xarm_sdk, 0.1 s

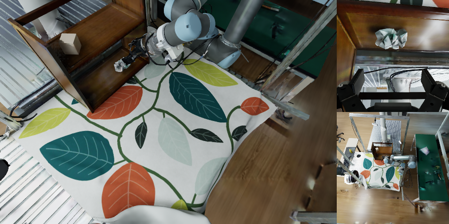R 361 -193 144, 8 -72 -69, 99 11 0, 87. Camera 774 312 756, -41 -26 -87, -61 79 5
arm.set_servo_cartesian([360.6, -192.9, 143.9, 179.7, 46.3, 96.3])
arm.set_gripper_position(844)

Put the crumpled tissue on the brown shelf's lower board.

arm.set_servo_cartesian([359.4, -180.3, 163.6, 179.6, 46.4, 96.2])
arm.set_gripper_position(849)
